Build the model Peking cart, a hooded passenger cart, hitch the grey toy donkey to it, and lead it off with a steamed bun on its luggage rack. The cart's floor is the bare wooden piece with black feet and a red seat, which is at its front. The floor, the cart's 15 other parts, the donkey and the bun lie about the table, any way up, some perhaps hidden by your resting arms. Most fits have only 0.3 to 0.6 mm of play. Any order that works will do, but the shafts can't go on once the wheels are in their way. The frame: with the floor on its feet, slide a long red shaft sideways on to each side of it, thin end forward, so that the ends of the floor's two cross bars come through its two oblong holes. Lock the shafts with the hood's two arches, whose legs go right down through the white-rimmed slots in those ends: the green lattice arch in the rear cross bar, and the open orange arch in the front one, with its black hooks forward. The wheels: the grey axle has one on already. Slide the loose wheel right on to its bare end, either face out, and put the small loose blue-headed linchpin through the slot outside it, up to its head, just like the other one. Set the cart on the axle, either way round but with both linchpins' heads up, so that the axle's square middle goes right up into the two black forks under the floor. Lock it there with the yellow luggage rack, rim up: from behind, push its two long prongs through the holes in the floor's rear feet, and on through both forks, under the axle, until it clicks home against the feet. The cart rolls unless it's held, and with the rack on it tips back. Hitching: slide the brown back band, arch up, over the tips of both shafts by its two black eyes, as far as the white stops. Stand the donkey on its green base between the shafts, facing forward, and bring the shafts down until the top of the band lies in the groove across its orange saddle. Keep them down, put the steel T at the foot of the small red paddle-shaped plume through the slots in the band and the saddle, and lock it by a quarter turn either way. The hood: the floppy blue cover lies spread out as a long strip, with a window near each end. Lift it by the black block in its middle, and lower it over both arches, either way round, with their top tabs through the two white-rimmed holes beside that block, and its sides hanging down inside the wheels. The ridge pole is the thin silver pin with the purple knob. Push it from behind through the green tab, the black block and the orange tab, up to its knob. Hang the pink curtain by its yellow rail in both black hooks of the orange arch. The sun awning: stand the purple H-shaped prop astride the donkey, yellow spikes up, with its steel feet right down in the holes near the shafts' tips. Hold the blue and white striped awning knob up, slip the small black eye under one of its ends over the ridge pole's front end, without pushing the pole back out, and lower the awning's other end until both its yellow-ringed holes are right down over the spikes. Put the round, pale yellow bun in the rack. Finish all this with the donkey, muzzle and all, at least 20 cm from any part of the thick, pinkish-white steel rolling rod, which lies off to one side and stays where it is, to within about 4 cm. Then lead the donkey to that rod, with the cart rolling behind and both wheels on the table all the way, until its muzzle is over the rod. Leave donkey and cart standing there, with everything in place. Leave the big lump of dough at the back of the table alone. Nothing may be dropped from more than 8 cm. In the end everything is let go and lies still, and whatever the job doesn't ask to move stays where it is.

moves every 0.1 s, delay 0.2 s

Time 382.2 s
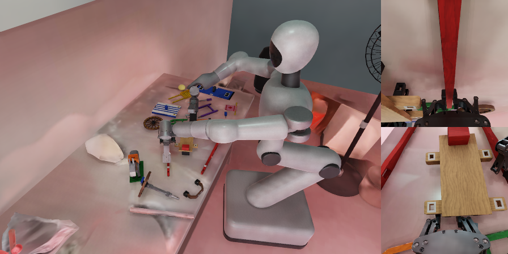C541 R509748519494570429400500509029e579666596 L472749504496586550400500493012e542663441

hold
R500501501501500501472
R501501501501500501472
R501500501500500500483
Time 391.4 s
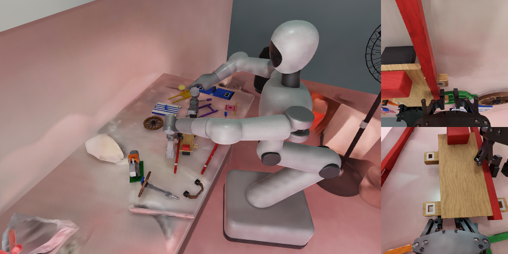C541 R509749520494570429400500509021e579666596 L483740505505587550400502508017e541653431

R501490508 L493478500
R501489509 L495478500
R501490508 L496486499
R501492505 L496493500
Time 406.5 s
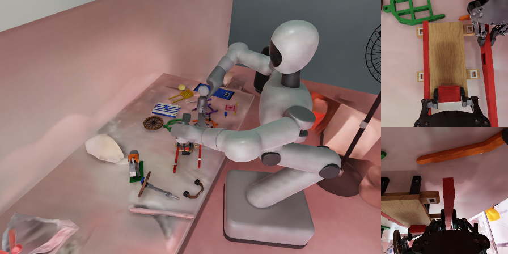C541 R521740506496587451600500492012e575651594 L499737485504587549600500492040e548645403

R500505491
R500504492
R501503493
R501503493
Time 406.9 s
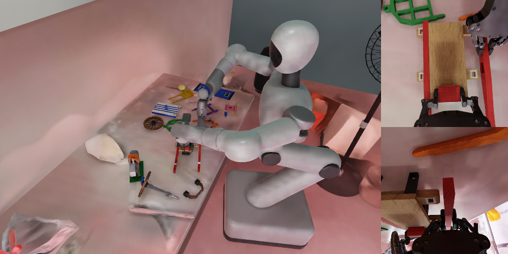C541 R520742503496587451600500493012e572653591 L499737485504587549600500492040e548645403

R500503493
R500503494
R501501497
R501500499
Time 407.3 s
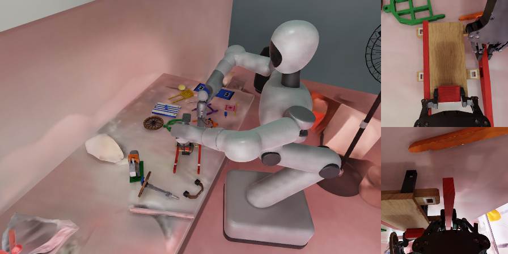C541 R520743501496587451600500493012e571653590 L499737485504587549600500492040e548645403

R501500499
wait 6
R499500500
R498500500
R496500501
R498500500
hold
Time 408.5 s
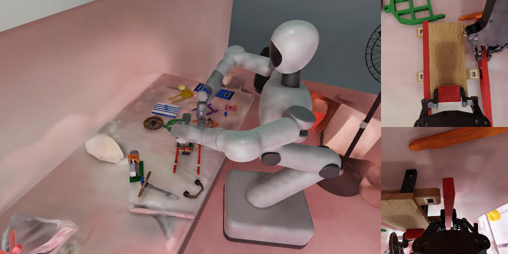C541 R519743500497587451600500493012e571654589 L499737485504587549600500492040e548645403

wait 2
R499499500
R500499501
R498499501
R497499501
R495499501
R495499500
R494500501
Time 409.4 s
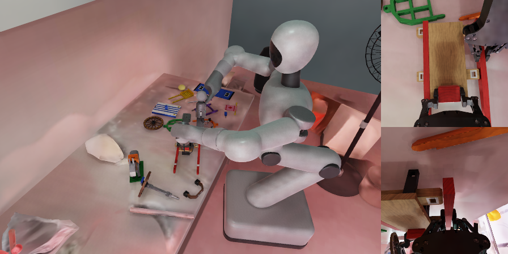C541 R519743501497587451600499493012e570654589 L499737485504587549600500492040e548645403

R493500501
R495500501
R495500501
R494500501
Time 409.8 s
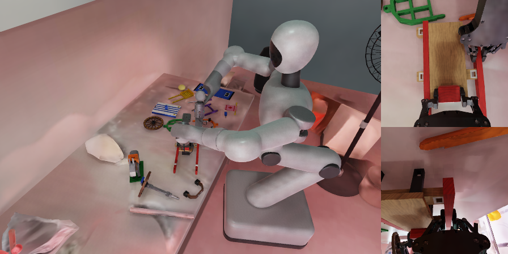C541 R517743501497587450600500493012e569654588 L499737485504587549600500492040e548645403

R494500501
R496500501
R497500501
R497500501
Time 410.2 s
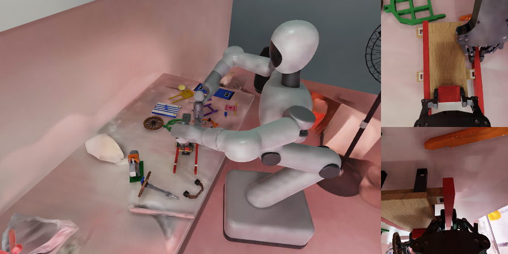C541 R516743501497587450600499493012e569654587 L499737485504587549600500492040e548645403

R498500501
R498500501
R498500501
R498500501
R498500501
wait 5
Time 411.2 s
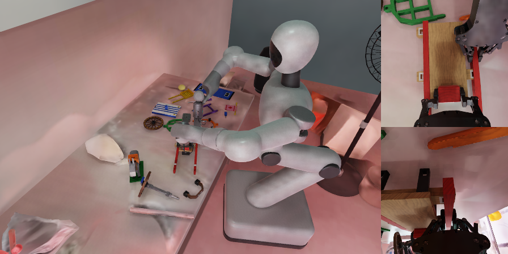C541 R515743501497587451600500493012e569654587 L499737485504587549600500492040e548645403

R500500501500501500514
R500500500500501500507
R501500500500500500505
R502500499
R502500499
hold
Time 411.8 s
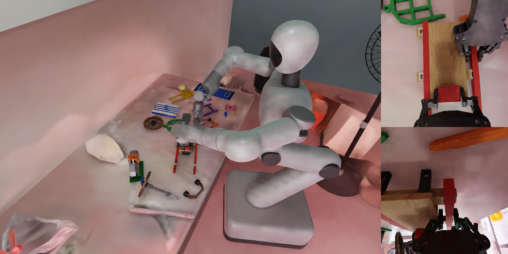C541 R515743501496587451600500492019e569653588 L499737485504587549600500492040e548645403

R502494499
R501488500
R501485500
R501486499
R512492498
R522496498
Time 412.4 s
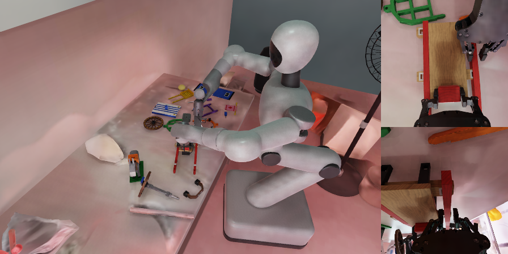C541 R515738501496587451600500492019e570652589 L499737485504587549600500492040e548645403

R517499499
R510502499
R508505499
R505509499
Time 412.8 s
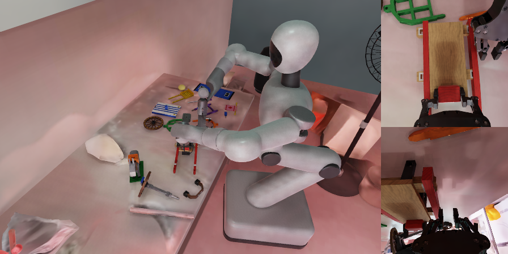C541 R521738501496587451600501492019e572652591 L499737485504587549600500492040e548645403

R500512500
R495509500
R494506501
R496503500
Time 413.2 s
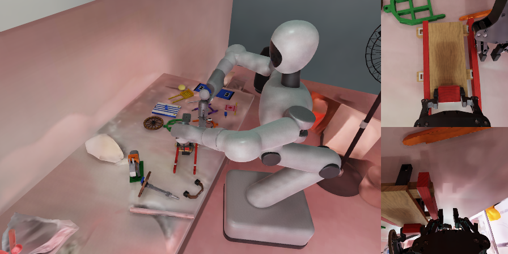C541 R521741500496587451600500492019e572653591 L499737485504587549600500492040e548645403

R497502501
R495501501
R494501501
R494501500
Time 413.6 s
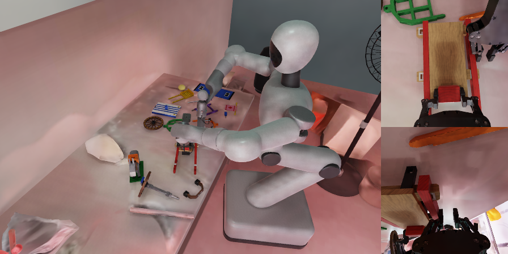C541 R519741501496587451600500492019e571653590 L499737485504587549600500492040e548645403

R494501500
R495501500
R497501501
R498500501
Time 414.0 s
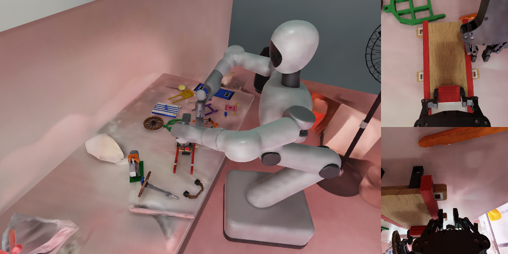C541 R517741501497587451600500493018e570653589 L499737485504587549600500492040e548645403

R498500501
R498500501
R498500501
R498500501
R498500501
R498500501
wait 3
R501500500 L501500499500500500514
R503499500 L501500499500500500509
R505495500 L501498499500500500508
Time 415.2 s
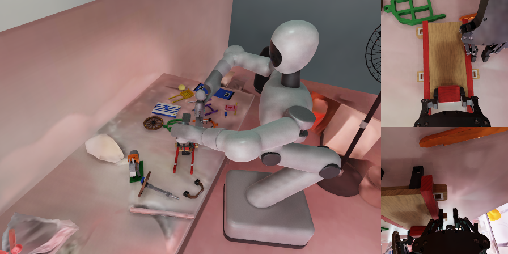C541 R517742501496587451600500492018e570653589 L499737485504587549600500492040e548645403

R509490497 L498496497
R508484497 L497493495
R507481497 L497492494
R506480497 L497489492
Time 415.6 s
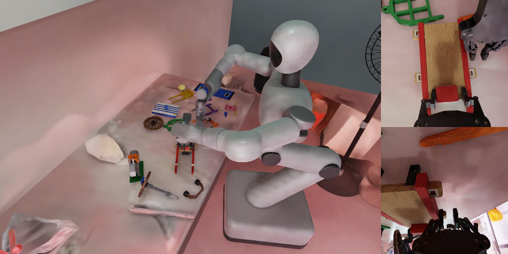C541 R518739501495587451600501492018e571652590 L500736485504587549600500492048e549645402

R505480497 L498487491
R504488497 L497489491
R504495497 L497492493
R506499497 L498494494
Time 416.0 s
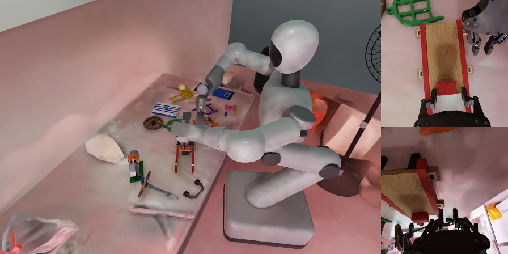C541 R518732501495587451600501492018e572649591 L500732482504587550600500492048e550643400

R505499497 L498494495
R505499498 L498494495
R505499498 L497495495
R505500498 L498497496
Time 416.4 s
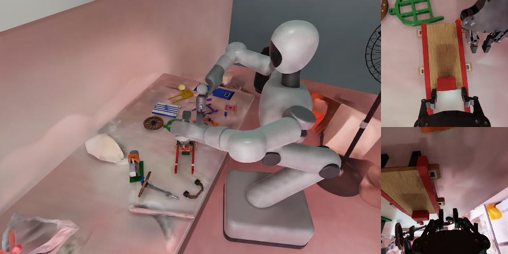C541 R518732501495587451600501492018e572649591 L500729481504587550600500492048e551641399

R505500497 L498499497
R505500497 L498500498
R505500497 L498500498
R505500497 L498500498
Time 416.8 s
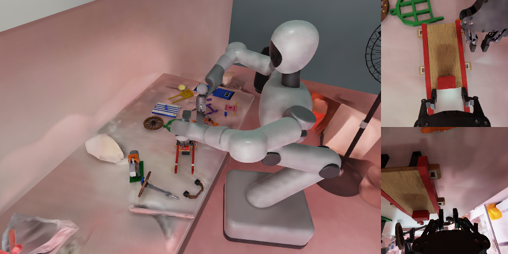C541 R518732501495587451600501492018e572649591 L500729481504587550600500492048e551641398

R505500497 L498500498
R504500498 L498500498
R503500499 L498500498
L498500498
L498500499
hold
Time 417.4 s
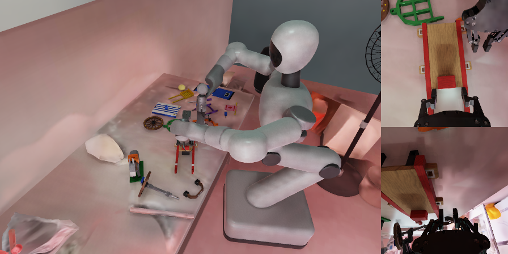C541 R519732501496587451600500492018e572649591 L499729480504587549600500492048e551641398

hold
R496501504500508498505
R492501507499516497505
R491502510500519497500
R492502510500519497500
R492502509500519498500
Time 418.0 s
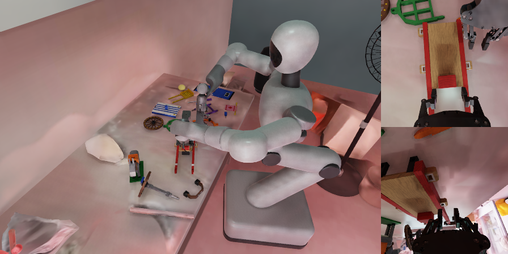C541 R516732503490587452596497474022e574651593 L499729480504587549600500492048e551641398

R492502509500519498500
R492502509499518497500
R491502510499518497500
R491502510500519497500
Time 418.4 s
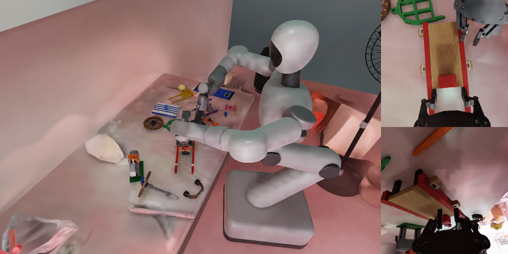C541 R513733507480587456585493448022e576656595 L499729480504587549600500492048e551641398

R492502509500519497500
R492502509500518497500
R492503510500518497500e500499500
R491502510500519498500e499497499
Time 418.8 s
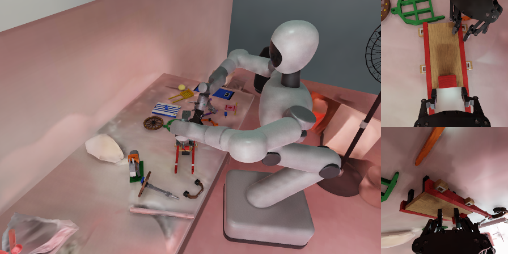C541 R509733511472588462567490427022e578660596 L499729480504587549600500492048e551641398

R490501511501519498500
R491501509500518497500
R491502509500518498500
R490502510500519498500
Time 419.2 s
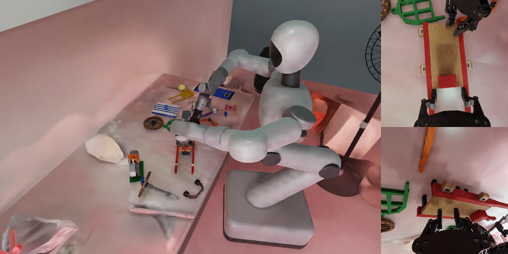C541 R505734516467590471544487411022e577660596 L499729480504587549600500492048e551641398

R491502509500519497500
R490501509500519497500
R490502509500518498500
R490502509500518498500
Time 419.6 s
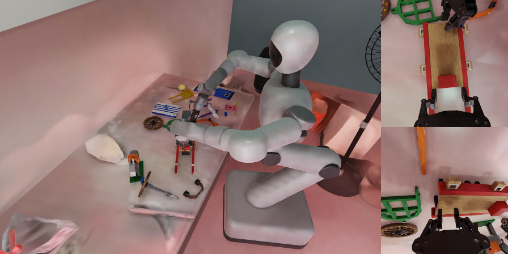C541 R501735520463591481517486402022e576661594 L499729480504587549600500492048e551641398

R491502509500519497500
R491501509500519497500
R491502509500519498500
R490502510500519498500
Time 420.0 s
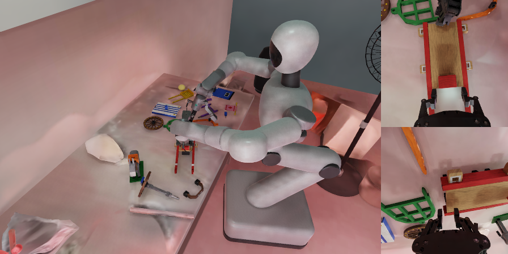C541 R498735524463592491489486402022e573662591 L499729480504587549600500492048e551641398

R491502509500519497500
R490501509500519497500
R491501509500518497500e489489489
R491502509500519498500e489485489
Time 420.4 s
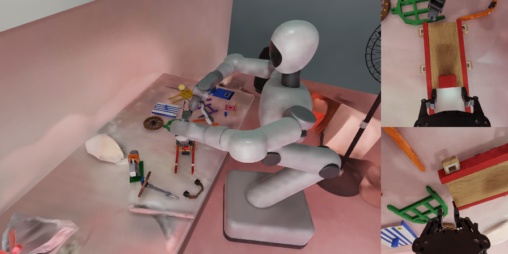C541 R494736529465594501461487409022e570662587 L499729480504587549600500492048e551641398

R488499512501519499500
R490500511500518497500
R490501510500519497500
R490501509500519498500e489488484
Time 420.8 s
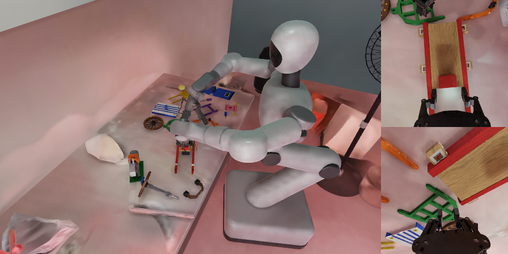C541 R491737533471595510437489423022e566659582 L499729480504587549600500492048e551641398

R491502509500519497500e488485483
R487498513502519498500
R489500511501519498500
R490501510500519498500
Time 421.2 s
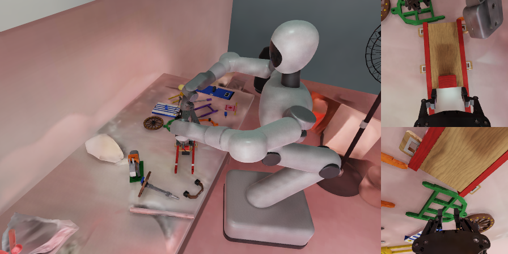C541 R488738537479596517418492444022e562657576 L499729480504587549600500492048e551641398

R491502510500519497500e491492480
R494501505500511498500e493487485
R492497508502509500500
R493499508501512499500
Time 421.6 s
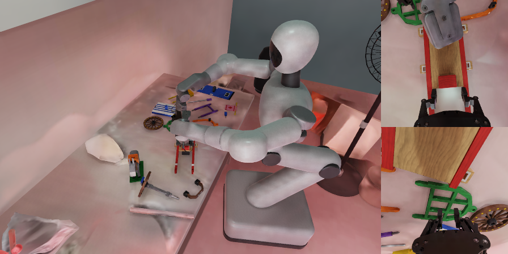C541 R485739540487597520407495464022e559656569 L499729480504587549600500492048e551641398

R494501506500512499500
R497501503500507499500e496491489
R497500503500506499500e496489488
R493497508502508500500
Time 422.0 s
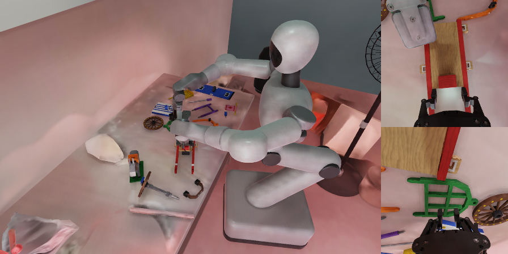C541 R484739541492598521403497478022e557655564 L499729480504587549600500492048e551641398

R494499507501509499500
R496501505500509499500
R497501503500506499500
Re498494492
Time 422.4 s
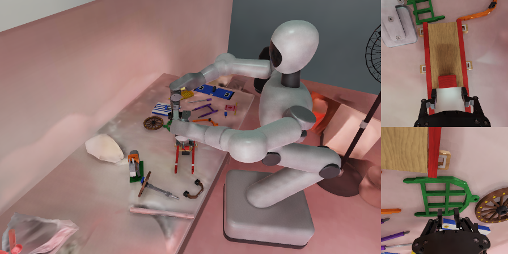C541 R481739544495597523401498489022e556653560 L499729480504587549600500492048e551641398

Re499493496
R498497504
R499499502
R499499502
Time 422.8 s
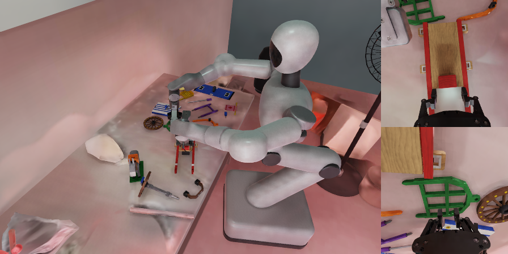C541 R481739544497597523400498491022e555653558 L499729480504587549600500492048e551641398

R499499502
R499499502
R499499502
R499499501
R499499501
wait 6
R500509502
R500517504501500499500
R502516503
R502513502
R501513503501501500500
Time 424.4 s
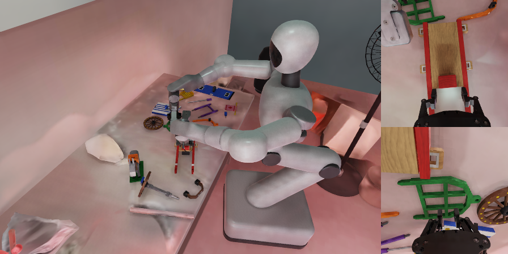C541 R481743545497597524400499491022e555655556 L499729480504587549600500492048e551641398

R502514502e499503491
R502511501e499501491
R499504504
R499504502
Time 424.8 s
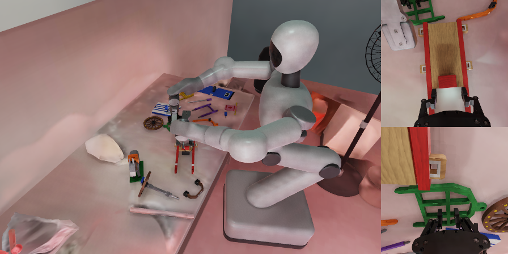C541 R481748546497597525400499492022e555656555 L499729480504587549600500492048e551641398

R501507501
R502507501
R501506501
R501507501e499502493
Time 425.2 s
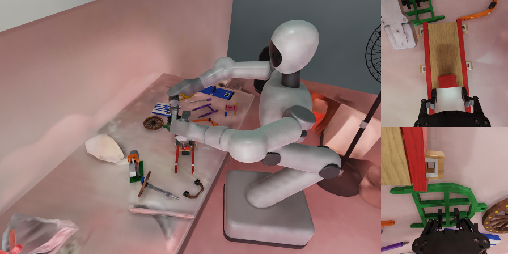C541 R481749547497597525400499492022e554657553 L499729480504587549600500492048e551641398

R501506501
R500501503
hold
R500501499500500499478
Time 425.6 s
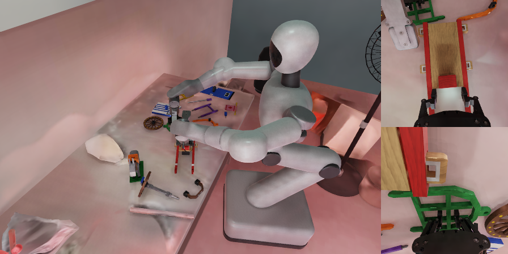C541 R481751547497597525400499492022e554657552 L499729480504587549600500492048e551641398

R501501500500500499478
R502502499500500500488
R502502500500500500494
R502502500500500499493
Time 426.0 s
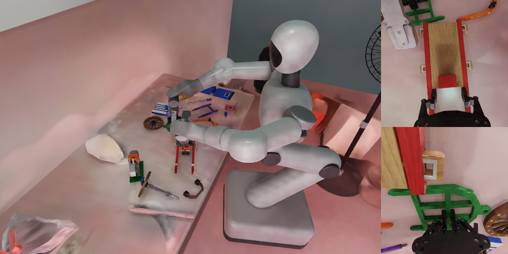C541 R481750547497597525400499492007e554657552 L499729480504587549600500492048e551641398

R502502500500500499493
R502502500
R502502500
R502502500
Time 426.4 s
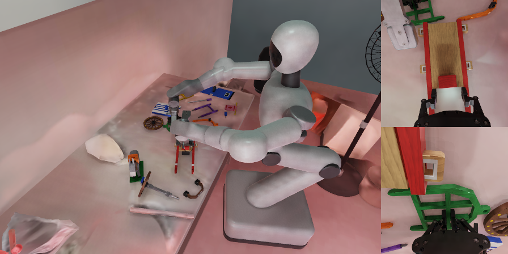C541 R481750547497597525400499492007e554657552 L499729480504587549600500492048e551641398

R502502500
R502502500
R502502500
R501502500
R501502500
R501502500
R501502500
R501502500
R501502500
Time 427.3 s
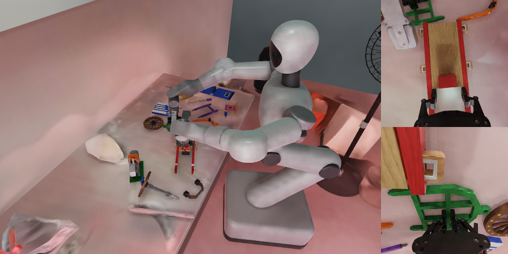C541 R481750547497597525400499492007e555655556 L499729480504587549600500492048e551641398

R501502500
R503487496496496504493
R505472493492492508493
R505469491488490510493
R503477490488490511493
R506485490488490511493
R505485490488489511493
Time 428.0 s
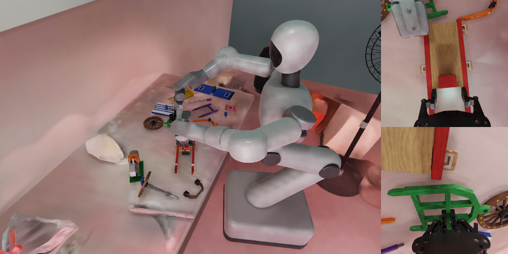C541 R483743544483598511403485481007e560647571 L499729480504587549600500492048e551641398

R505484491488490511493
R504484491488490511493
R505485491489490511493
R505485491489490511493
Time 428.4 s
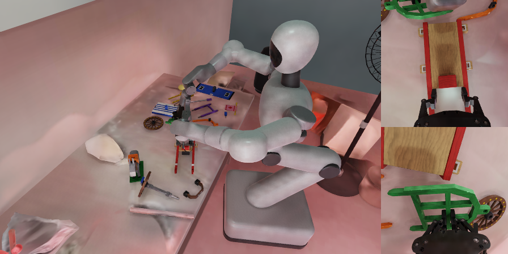C541 R485738540467594491411466470007e569644587 L499729480504587549600500492048e551641398

R505485490488490511493
R505485491488490511493
R506487492489490511493
R505486492489491511493
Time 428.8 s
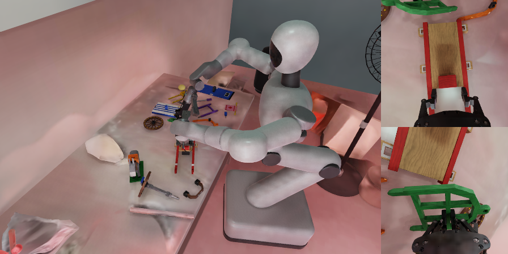C541 R487733536456585470423447465007e578646597 L499729480504587549600500492048e551641398

R505486492488491511493
R505487492488490511493
R506488493489490510493
R506487492489490510493
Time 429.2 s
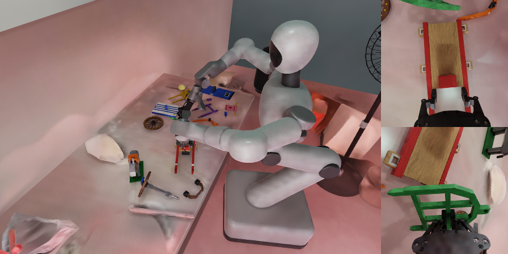C541 R489728532449570450438430464007e586648603 L499729480504587549600500492048e551641398

R505486492489491511493
R504487494489491511493e510514505
R505488494489491510493e507514503
R504488494488491510493
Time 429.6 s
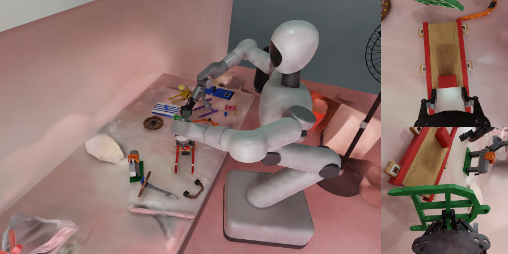C541 R492722527449553432455416468007e590652606 L499729480504587549600500492048e551641398

R504488493488490511493
R504488493489491511493
R505488492489491510493
R505488492489490510494
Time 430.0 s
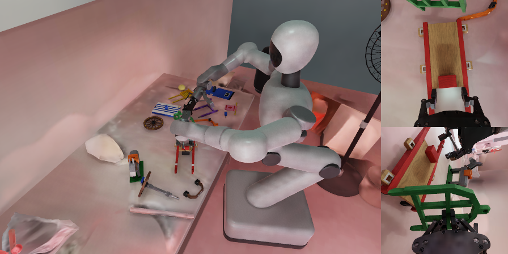C541 R495717524453533418473406478007e591657606 L499729480504587549600500492048e551641398

R504490493489490510493
R504491493489491511493
R502499494492493508493
R501505496495496504494
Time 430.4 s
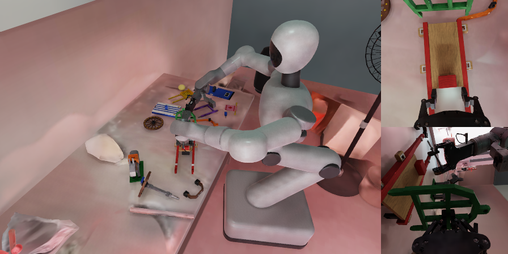C541 R498713521462512408491401491007e588662603 L499729480504587549600500492048e551641398

R500505497496497503493
R500504498496497503493
R500504498497498503493
R500504498497498503493
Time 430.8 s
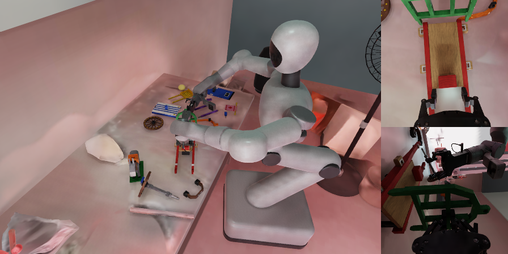C541 R499715519468504405496400497007e584667600 L499729480504587549600500492048e551641398

R499503498497498504493
R498501498498499502493
R498499499
R498497500
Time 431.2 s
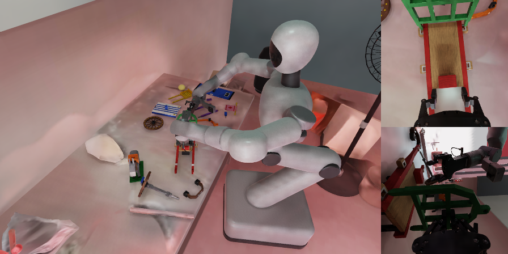C541 R499717519470500405500400500007e582670597 L499729480504587549600500492048e551641398

R498497500
R498497500
R498497500
R498497500
R499498500
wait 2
